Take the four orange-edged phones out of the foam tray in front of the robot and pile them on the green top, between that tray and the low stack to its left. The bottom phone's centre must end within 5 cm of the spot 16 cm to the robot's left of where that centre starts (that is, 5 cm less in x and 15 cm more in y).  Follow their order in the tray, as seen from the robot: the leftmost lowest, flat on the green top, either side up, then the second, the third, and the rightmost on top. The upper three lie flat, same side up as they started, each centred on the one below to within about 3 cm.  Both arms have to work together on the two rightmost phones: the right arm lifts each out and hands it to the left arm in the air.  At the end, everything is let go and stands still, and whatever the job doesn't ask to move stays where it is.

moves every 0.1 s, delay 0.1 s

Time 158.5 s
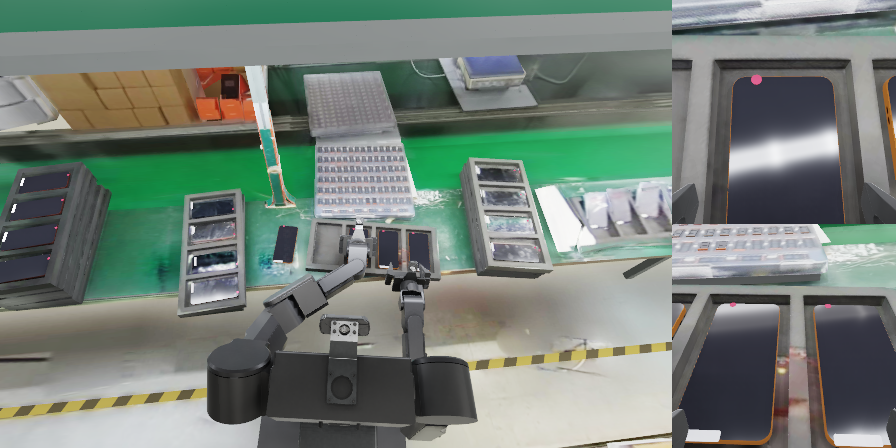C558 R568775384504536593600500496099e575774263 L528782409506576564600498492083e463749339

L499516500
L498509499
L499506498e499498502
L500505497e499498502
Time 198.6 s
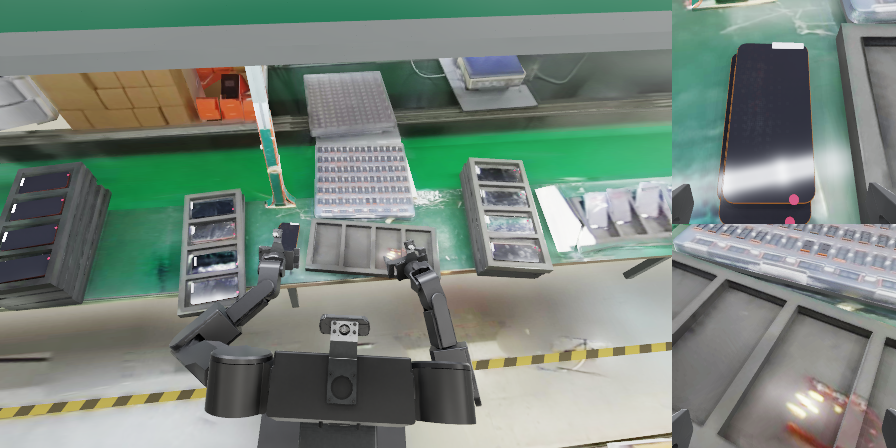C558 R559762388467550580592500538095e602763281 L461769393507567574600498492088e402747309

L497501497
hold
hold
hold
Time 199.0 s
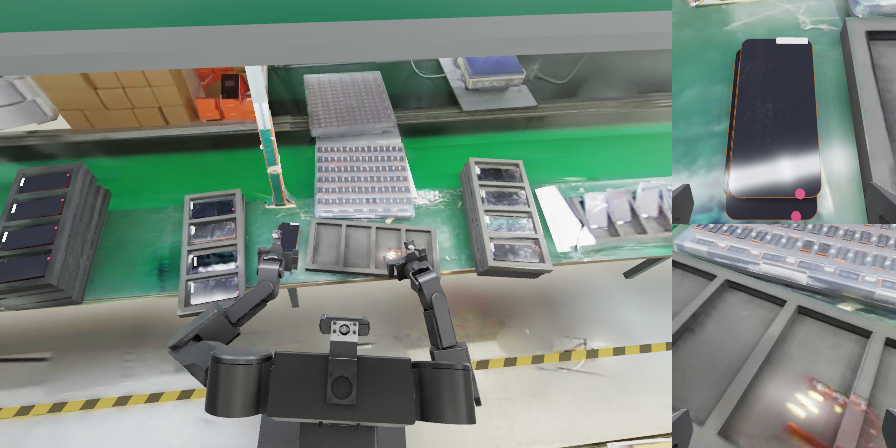C558 R559762388467550580592500538095e602763281 L460770392507568573600499492088e401747309

hold
hold
hold
hold
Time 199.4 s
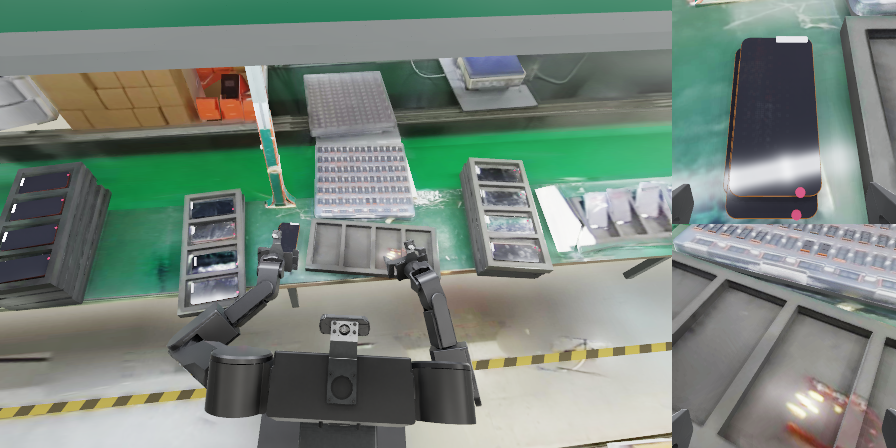C558 R559762388467550580592500538095e602763281 L460770392507568573600499492088e401747309

hold
hold
hold
hold
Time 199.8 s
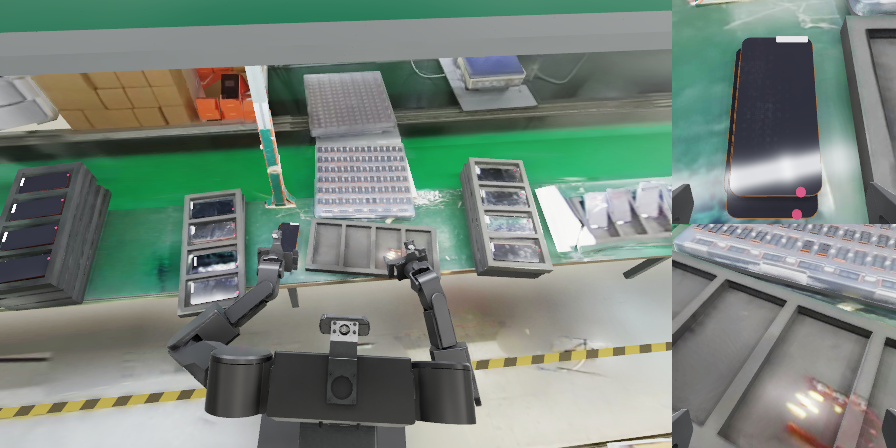C558 R559762388467550580592500538095e602763281 L460770392507568573600499492088e401747309

hold
hold
hold
hold
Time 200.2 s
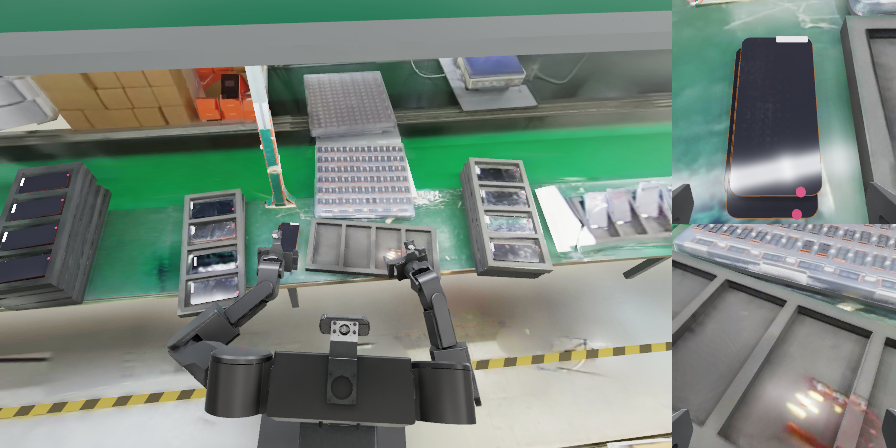C558 R559762388467550580592500538095e602763281 L460770392507568573600499492088e401747309

done
